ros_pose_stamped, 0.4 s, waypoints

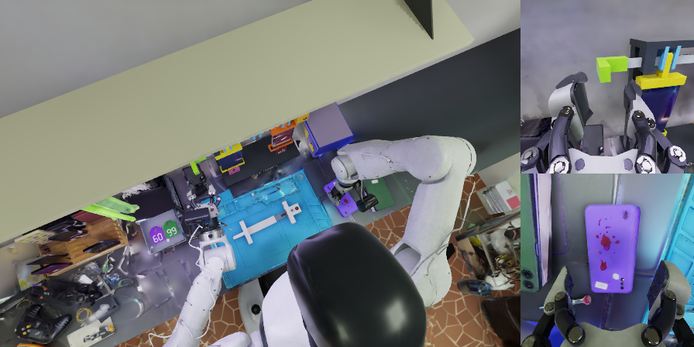R 272 -304 54, -30 -4 -95, -12 99 -1, 99. L 472 165 314, 95 -18 26, -19 -98 0, 40. Camera 190 89 1228, 24 -11 -96, -41 -91 0
right_pose: {position: {x: 0.2717, y: -0.3043, z: 0.0535}, orientation: {x: 0.059, y: -0.986, z: 0.013, w: 0.155}}
right_gripper: {position: 0.0985}
left_pose: {position: {x: 0.4722, y: 0.1648, z: 0.3144}, orientation: {x: 0.604, y: -0.058, z: 0.791, w: 0.075}}
left_gripper: {position: 0.0400}

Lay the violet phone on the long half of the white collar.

right_pose: {position: {x: 0.2664, y: -0.3049, z: 0.0057}, orientation: {x: 0.058, y: -0.986, z: 0.013, w: 0.155}}
right_gripper: {position: 0.0997}
left_pose: {position: {x: 0.4723, y: 0.1648, z: 0.3144}, orientation: {x: 0.605, y: -0.058, z: 0.791, w: 0.075}}
left_gripper: {position: 0.0404}
